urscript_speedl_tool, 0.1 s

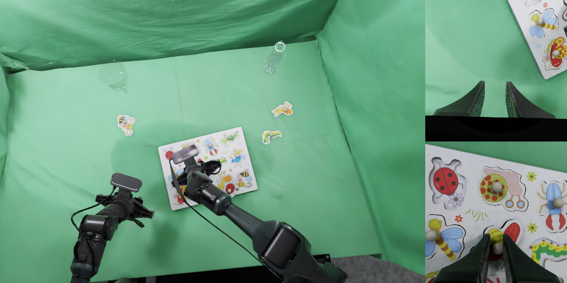R -56 1013 107, -7 94 33, 91 -7 40, 11. L -237 930 4, 7 97 25, 96 0 -28, 28. Camera 1037, 0 98 19, 100 0 0

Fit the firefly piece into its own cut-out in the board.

speedl(in_tool([-0.005, 0.004, 0.002, 0.14, 0.23, 0.07]), a=5) # right
rq_move(255) # right
speedl(in_tool([0.000, 0.000, 0.000, 0.00, 0.00, 0.00]), a=5) # left
rq_move(183) # left
